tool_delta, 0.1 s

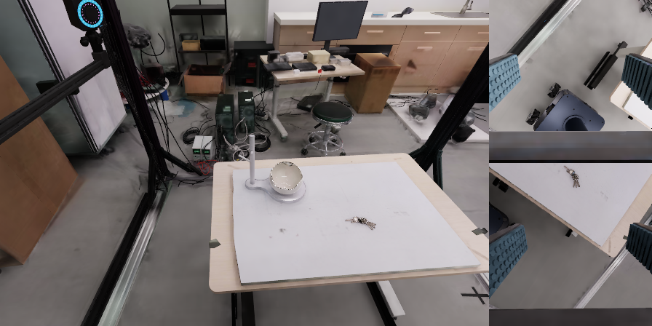R 490 280 260, 0 95 32, 76 -21 61, 84. L -499 287 238, 1 95 30, 75 -20 63, 84. Base. Camera 753, 0 66 75, 100 0 0

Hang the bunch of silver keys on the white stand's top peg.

L500500500 B505498512
